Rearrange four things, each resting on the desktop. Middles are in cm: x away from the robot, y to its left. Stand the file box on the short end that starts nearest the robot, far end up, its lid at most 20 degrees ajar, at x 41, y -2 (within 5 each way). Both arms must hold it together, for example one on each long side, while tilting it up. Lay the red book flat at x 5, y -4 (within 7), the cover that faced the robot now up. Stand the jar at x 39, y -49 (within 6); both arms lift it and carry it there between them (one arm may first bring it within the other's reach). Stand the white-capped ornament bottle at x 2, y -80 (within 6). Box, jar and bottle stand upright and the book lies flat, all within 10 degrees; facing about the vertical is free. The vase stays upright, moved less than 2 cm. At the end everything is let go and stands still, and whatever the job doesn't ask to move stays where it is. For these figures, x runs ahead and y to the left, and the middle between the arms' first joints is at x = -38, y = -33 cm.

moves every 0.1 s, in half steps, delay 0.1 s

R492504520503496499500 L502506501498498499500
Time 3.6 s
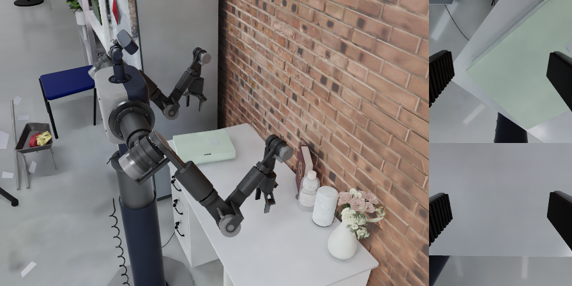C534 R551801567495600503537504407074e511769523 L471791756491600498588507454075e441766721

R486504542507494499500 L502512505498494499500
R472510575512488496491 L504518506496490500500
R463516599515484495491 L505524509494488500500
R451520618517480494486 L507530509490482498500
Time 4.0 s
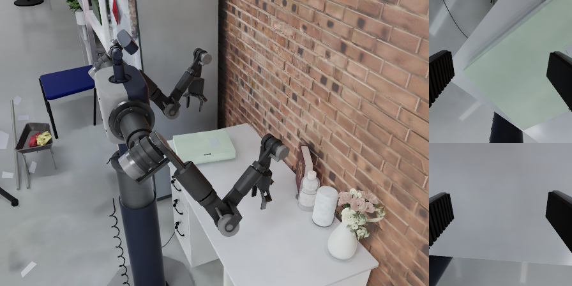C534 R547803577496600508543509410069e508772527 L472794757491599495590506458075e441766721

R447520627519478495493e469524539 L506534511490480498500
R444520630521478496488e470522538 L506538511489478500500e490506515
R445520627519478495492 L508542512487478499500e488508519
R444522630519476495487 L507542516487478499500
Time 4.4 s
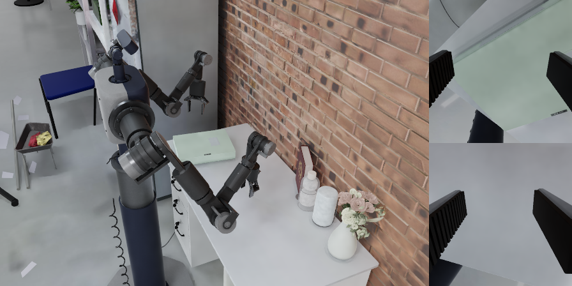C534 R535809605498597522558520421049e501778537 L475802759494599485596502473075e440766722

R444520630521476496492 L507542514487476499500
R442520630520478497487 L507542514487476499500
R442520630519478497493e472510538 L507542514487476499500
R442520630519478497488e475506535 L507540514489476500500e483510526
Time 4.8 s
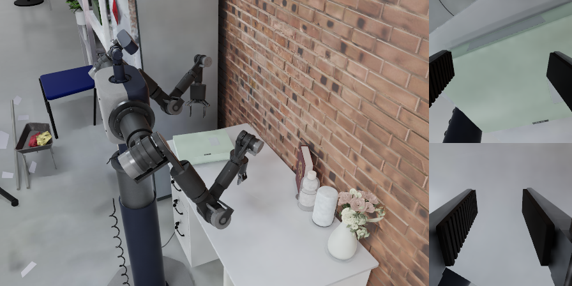C534 R525813629496594534570527434036e494781545 L476809761497597476599500488075e440766724

R445520627519478495492 L507540514489478500500e480512529
R444518629519478495487 L503544519489478500500
R442518628519478497493 L507544516487476499500
R442518630520478497488 L507540514488478497500
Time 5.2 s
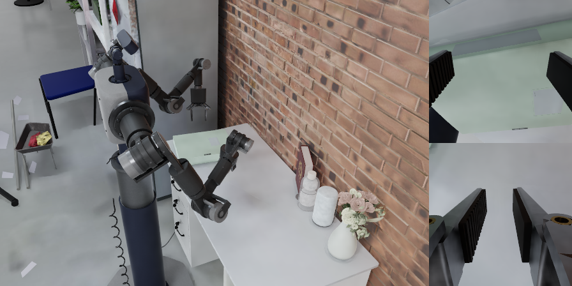C534 R514818655493588546581532450020e488782553 L479817763502595467600499504075e437767728

R442518630521478496492 L506536513490478498500
R446516618517480496491 L504532510491482501500
R450514609516482498500 L504528510492486499500e484508519
R462508584513486499494e498486532 L503520510494488500500e482510519
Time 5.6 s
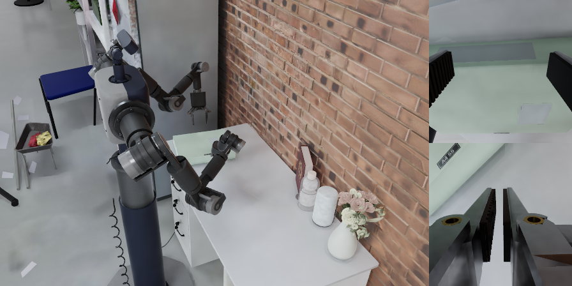C534 R502824683487581557589535470002e482782563 L481824764509591460598499519075e436768731

R474504559509492499500e510486519 L496518509497492501500
R493500529503496497500 L500510506
R500496511 L499506504
R502492505 L499504504
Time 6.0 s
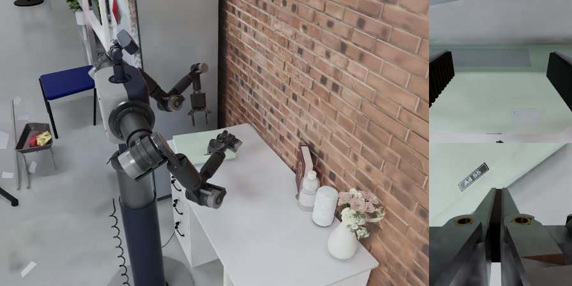C534 R498825689485579559590536475000e482780567 L481826765509591459597500522075e435768733

R503494503 L499504504
R503494503 L499502504
R503494503 L499502504
R503496503
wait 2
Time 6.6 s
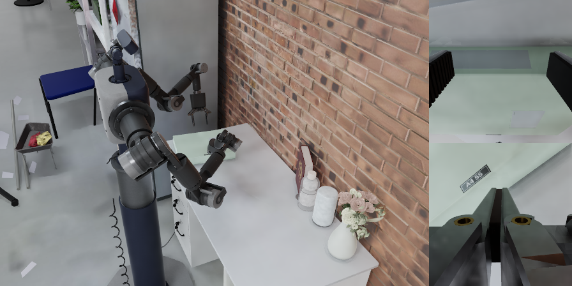C534 R498824690485579559590536475000e482780567 L481826766510591459597500523075e434769733

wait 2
R499512502 L500516494
R499526504 L500532489
R496538505 L497546481500498500500
R496548505500498500500e505500493 L496556479
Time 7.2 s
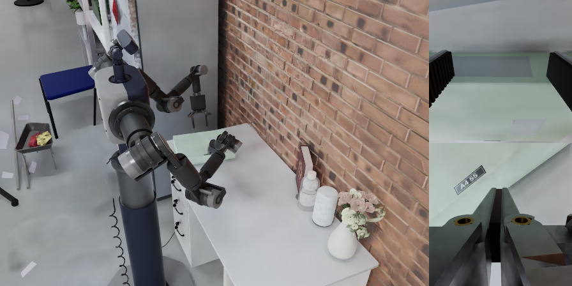C534 R499827691485579560590536475000e481780567 L481830765510591460597499524075e433770732

R494548509e510496496 L497554475
R499544508 L498546473
R495524513 L501526477e480518490
R493508517 L502510479e483516495
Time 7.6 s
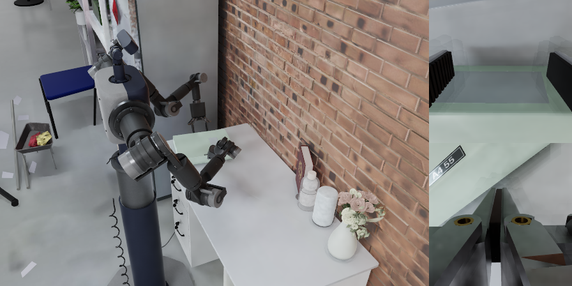C534 R498836693485579560590536476000e482780567 L481840760511591460597499524075e430774728

R495502517 L500504483
R495500517e515486510 L501502486
R496500509e516488504 L503500493
hold
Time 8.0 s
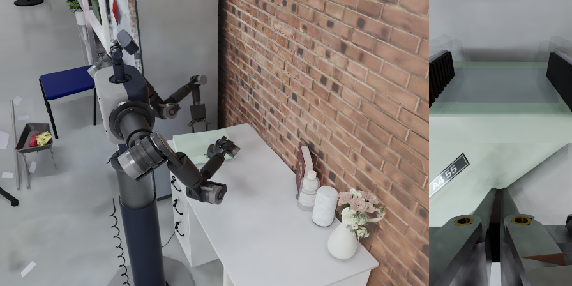C534 R497837696485579560590536476000e482779569 L481841759511591461597499524075e428776727

L501500496
L500500496
L500500496
L501500496
L501500496
L501500496
L501500496
L501500496
L501500496
L501500496
L501500496
R499500504 L501500492
R500500506 L502500490
R509482510501498498500 L514484497499498497500
R521464513501498496500 L527466502500498494500
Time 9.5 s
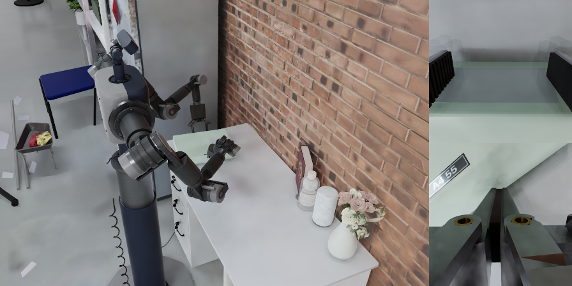C534 R498837696485579559590535476000e484777569 L481840759511591461597499525075e428776727

R546450520503500488500e539472509 L549450511501500486500e509490516
R562438529505500483500e547464512 L567442520504500480500e508488523
R570434530506498479500 L571440526505500476500
R569434532506498479500 L574438525507500473500
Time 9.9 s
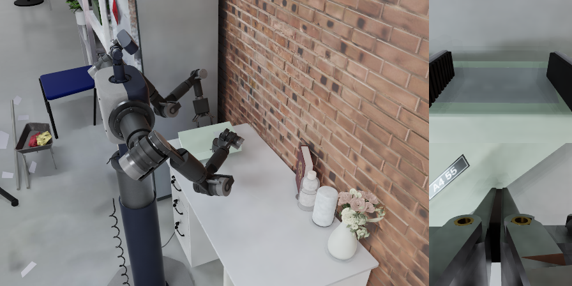C534 R510826700493579560594526477000e491772572 L493829763523590464596485525075e430774729

R571438533508500475500 L577440524508498469500
R573442533509500471500 L577444524507498466500
R571444533510498470500 L577446524508500464500e493504506
R571442533509498467500e532472502 L577446524509500462500e487510506
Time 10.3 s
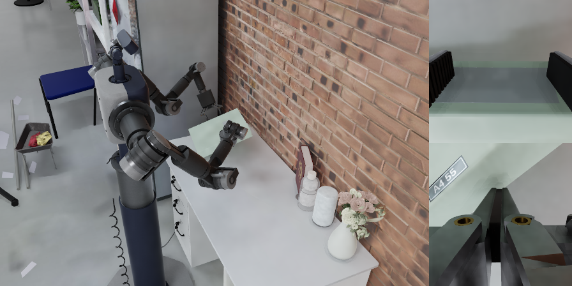C534 R525815706509576565597507478000e496766574 L509817769545584470589460523075e432772730

R569442532510498463500e530474499 L572446524509498461500
R570442530511498461500 L573444523511498457500
R570446530512498460500 L573446523510498452500
R570446530511498457500 L573448523511498451500
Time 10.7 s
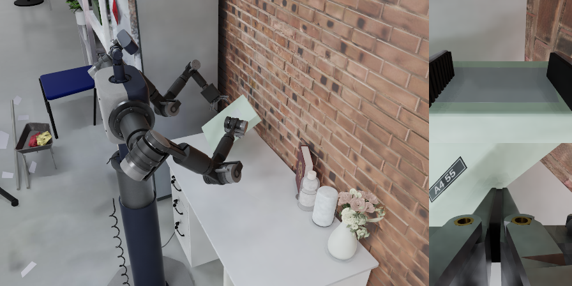C534 R541803713528565571596481479000e500763574 L525805776571567477571432518075e429775729

R567454531512498455500 L569454521511498451500e470526488
R567458531513498456500 L568460519512498449500e466526493
R562470529513498456500 L563474521511498451500
R560478528512498455500 L561480520511500451500
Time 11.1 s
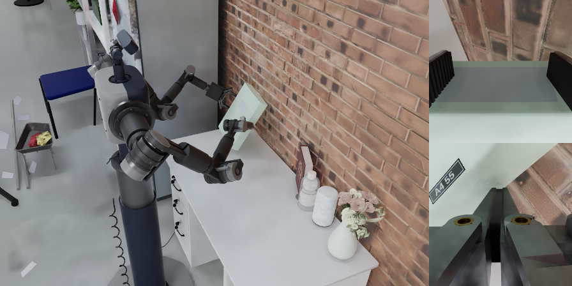C534 R555795718545548576587455477000e500762574 L539796781590541484543410511075e425778727

R558488527510496459500e492496514 L561488520514500449500
R557494529511496461500e483496526 L561494520511498451500
R547510523509498473500 L548510515506500464500
R531522519505500487500 L536522512503500475500e505480552
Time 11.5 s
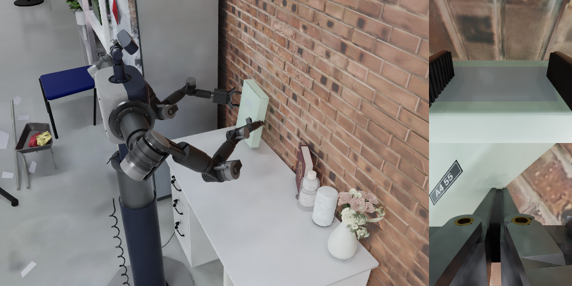C534 R569794724554525580569432475000e497762578 L552793786599505487505400500075e423779731

R513524512 L519524506500500489500
R498524506 L505528498
R495520502 L502522494
R497518501 L501518496
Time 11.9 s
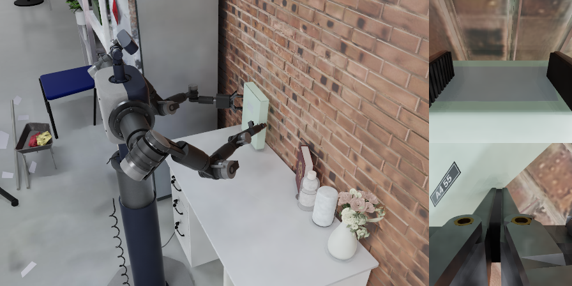C534 R571798725555523580567431474000e494761582 L554798788599500487500400500075e423776736

R500508496 L499510502
R500500489 L497502507
R503498482 L496500516
R507500477 L494500521
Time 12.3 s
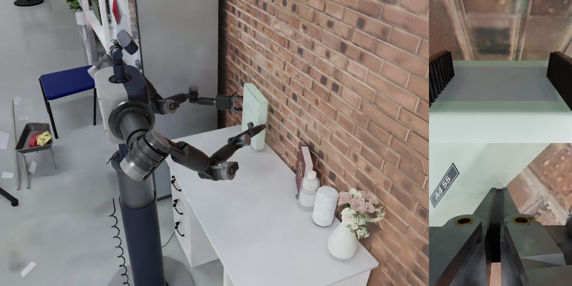C534 R570798724554523581568431474000e494762581 L554800788599500486500400501075e423776738

R506502485 L496500516
R502502494 L500500506
hold
hold
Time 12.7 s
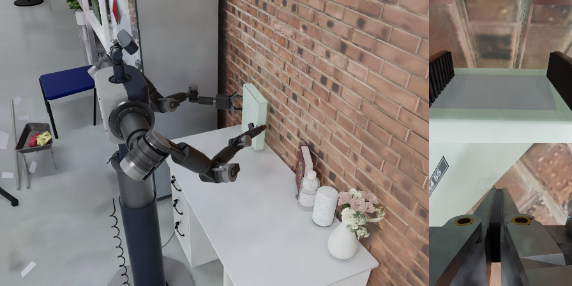C534 R571798722554522581568431474000e496764578 L554800789599500486500400501075e423775741

hold
R506500481 L484498509502502501500
R513500462 L467498519
R527488427490502504514 L455496516519512507500
R535470402478504511509 L450496506533522515500
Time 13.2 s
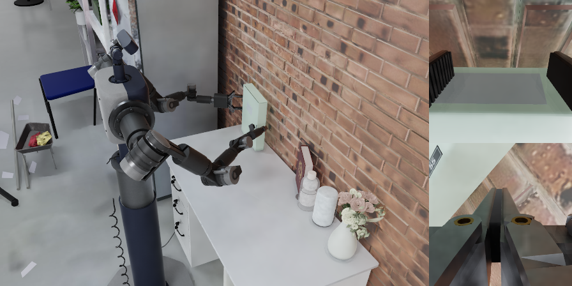C534 R572798717554525580569432474000e500763572 L550799791599501483501400498075e421775743

R543444386469506513521 L456492502540526518500
R549432382463508517513 L465490497540528518500
R556424382463508517524 L469490492540528518500
R558428381464508520517 L470488494540528518500
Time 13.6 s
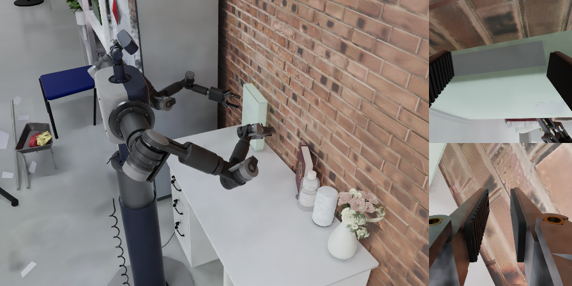C534 R579790694552551568578439486021e519751555 L541799790592520467510405470075e416773752

R563444379464508520524 L471490493540528518500
R568454379464510520516 L471488493540528518500
R571470377464510520522 L471488493540528518500
R572478380467510519515 L471486493542528519500
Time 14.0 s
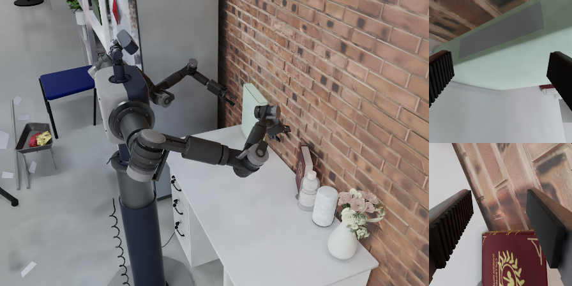C534 R590782668545576548587450498048e530731550 L534797787580543458513420442075e416768761

R569488387469510518520 L471488493542528519500e517466526
R561492395471510519514 L473488491540530518500e522466522
R543492425480508513514 L476484490538530517500
R529490454486506509508 L473484491540528518500
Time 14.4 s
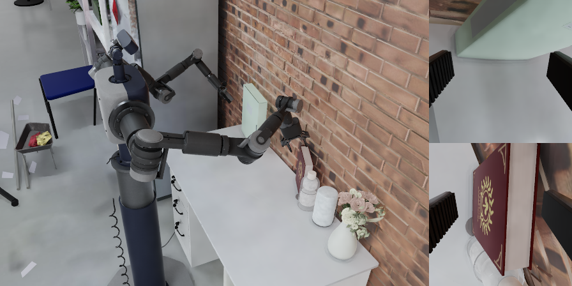C534 R603781645536589526592462502069e532719553 L528796785563566459508442419075e419761767

R514494480494502504505 L471486491540528518500
R503498497e498504506 L472488489540530518500
L473488491538528517500
L475488492536526517500
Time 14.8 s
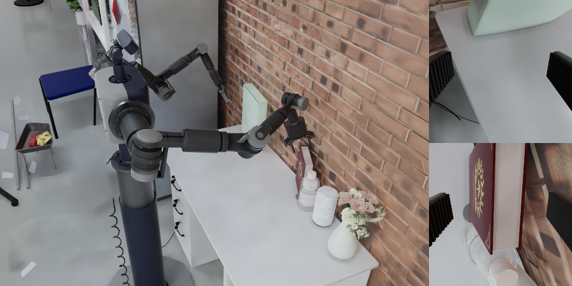C534 R606780641534591522594465502073e532715556 L521794784544584469495468405075e422755770

L481490493529522514500
L488492493522516509500
L494496498511508504500
hold
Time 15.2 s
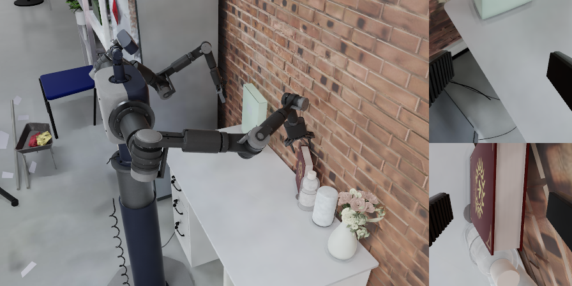C534 R606780641534591522594465502073e532716556 L517792782533592481484486402075e424752771

hold
hold
hold
R511520504500502500500
R520540510500506500500
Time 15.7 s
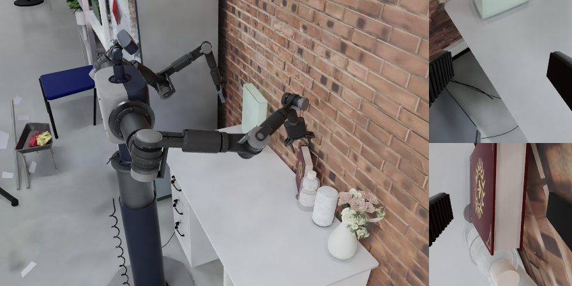C534 R606780641534591522593465502073e532716557 L517792782533593481483487402075e424751772

R523562513499508502500
R526572517499508502500
R514562512
R501544509
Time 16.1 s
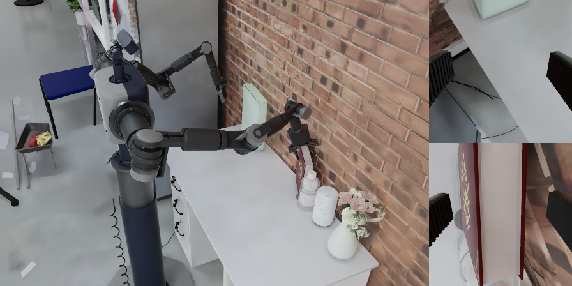C534 R612794643535592520594465497073e529717564 L517792782533593481483487402075e424751772

R499534504
R500532500
R487522501500500506494
R470512505500500511494
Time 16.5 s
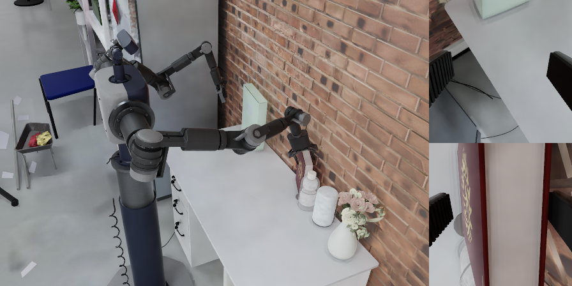C534 R612799643534592520594466497073e528719567 L517792783533593482483487402075e424751772

R467504506501500513480
R470502505501500513484
R473494504499502513477
R473488504500500511489
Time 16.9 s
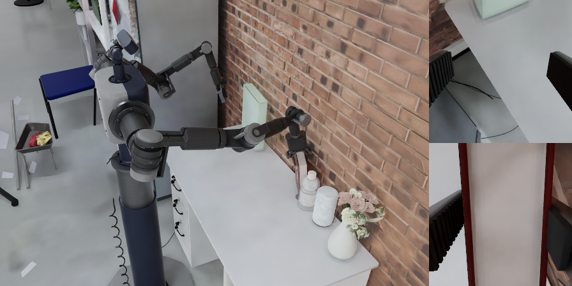C534 R606801643526595519597475497049e527718569 L517792783533593482483487402075e424751772

R483488504502500505474e501500498
R498494499502500501481
R501500498500500500482
R500500500500500500482
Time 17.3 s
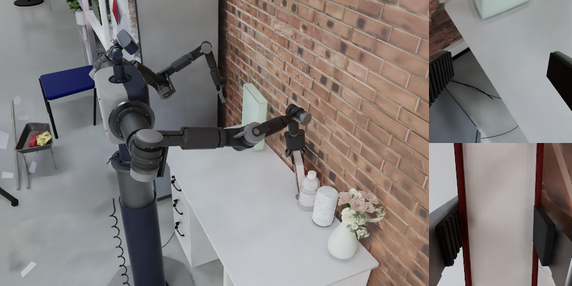C534 R603800644522596520598478496039e527717569 L517792783533593482483487402075e424751772

R499498502500500500482
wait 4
R485484505
R473468509
R447458526503504503490
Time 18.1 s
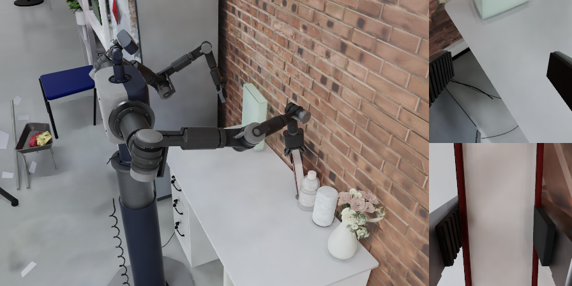C534 R599796645522596520598479496039e527717568 L517792783533593482483487402075e424751772

R422454538507510509490
R402470562514518519490
R390488577519528527490
R383496582520530530490
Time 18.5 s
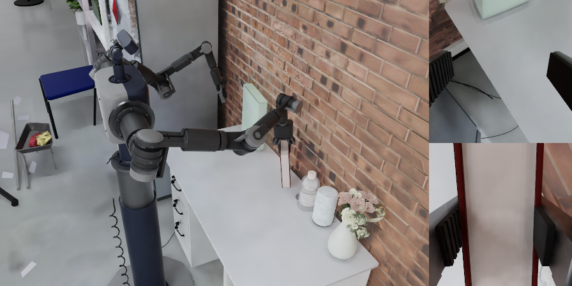C534 R580790656512596526598493479039e527721566 L517792783533593482483487402075e424751772

R380498584520528530490
R380500584519526529490
R379502581519528529490e470564520
R377506582520528530490e465574518
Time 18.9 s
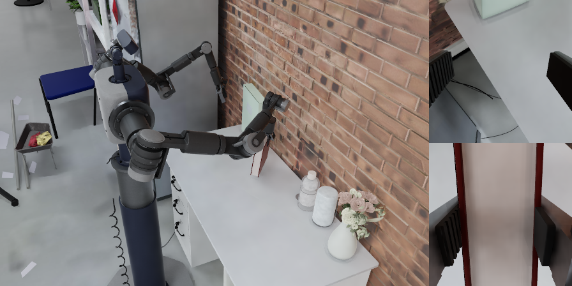C534 R560789671501593537591515460039e524729569 L517792783533593482483487402075e424751772

R374510583522526530490
R376516580519526527490
R377518580519526527490
R376522580519526527490
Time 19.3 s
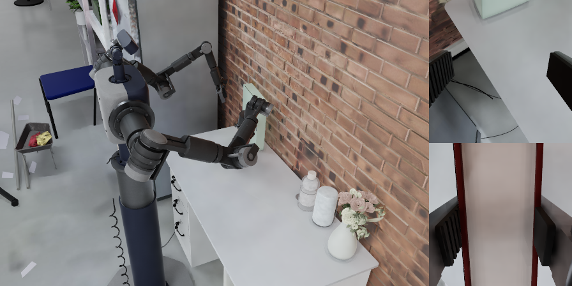C534 R535791688492586551574539446039e516743572 L517792783533593482483487402075e424751772

R374526577519526529490
R373528576519524529490
R373530576517524526490
R371530575517524526490
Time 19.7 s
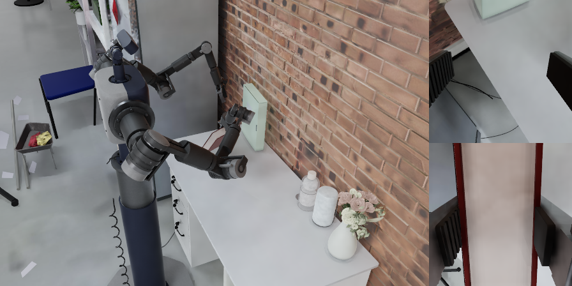C534 R511795705489576564552560439039e503758575 L517792783533593482483487402075e424751772

R369530575517524526490
R387534562514522523490
R404536552513516520490
R442534531508508512490e473518498
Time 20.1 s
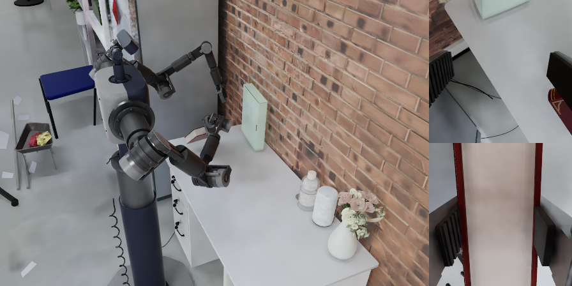C534 R489802719489565575530574440039e487770578 L517792783533593482483487402075e424751772

R474536511502502505490e503504493
R497534501
R501532498
R497516501499500502514
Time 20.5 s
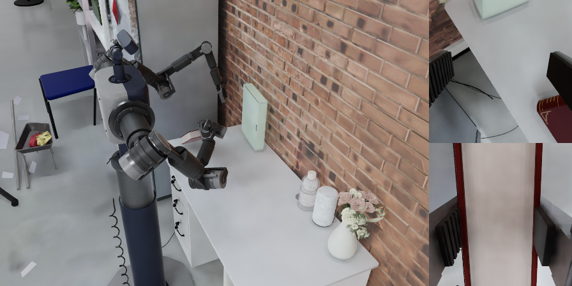C534 R484809722489563577526576441039e484772577 L517792783533593482483487402075e424751772

R497504503499500502505e517490500
R502512494500500500515e522494489
R509530482499500497510
R511546478498500499522
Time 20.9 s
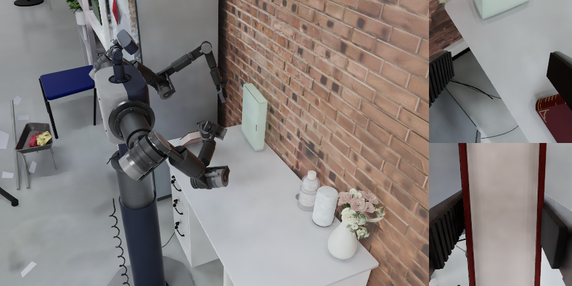C534 R484811721489563577526577441052e486772576 L517792783533593482483487402075e424751772

R509552482500500500517
R508558480500500500518
R507564477497500501510
R506562479497502501506e502510479
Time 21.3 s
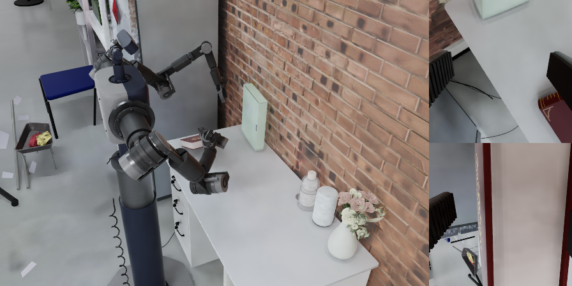C534 R486820718489563577526577442071e485775572 L517792783533593482483487402075e424751772

R506556481e502510479
R505546483
R503536488
R504524484
